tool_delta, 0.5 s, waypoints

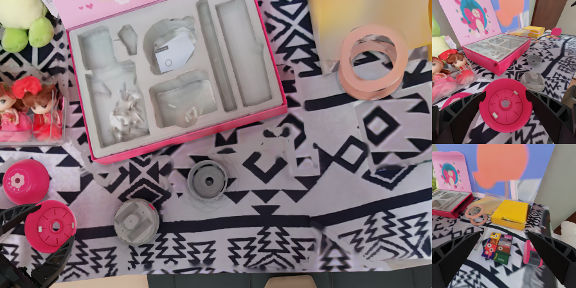R 374 696 146, -40 57 72, 88 2 47, 89. L -367 830 13, 54 53 66, 78 0 -63, 81. Camera 904, -13 98 16, 99 13 0

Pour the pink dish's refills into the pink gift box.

L517501489500500500459
